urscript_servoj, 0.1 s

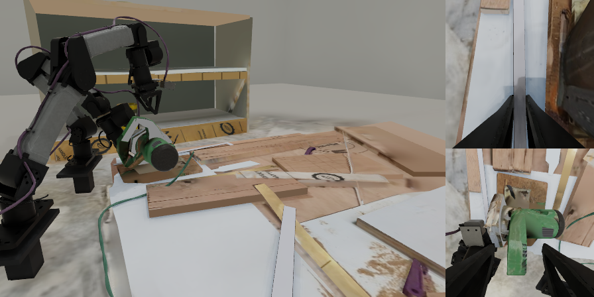R joints 55 129 144 -95 7 31, 274 127 223, 19 7 -98, 40 -92 1, 64. L joints -17 54 12 -23 -20 -35, 191 233 16, 47 21 -86, 39 -92 -1, 15. Camera 371 -874 381, 14 95 -29, 99 -15 0
servoj([0.9551, 2.2530, 2.5088, -1.6568, 0.1154, 0.5390]) # right
rq_move(73) # right
servoj([-0.2909, 0.9448, 0.2009, -0.4010, -0.3467, -0.6129]) # left
rq_move(212) # left

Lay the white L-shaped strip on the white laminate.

servoj([0.9491, 2.2506, 2.4554, -1.6197, 0.1032, 0.5441]) # right
rq_move(76) # right
servoj([-0.2913, 0.9383, 0.1975, -0.3963, -0.3479, -0.6128]) # left
rq_move(169) # left
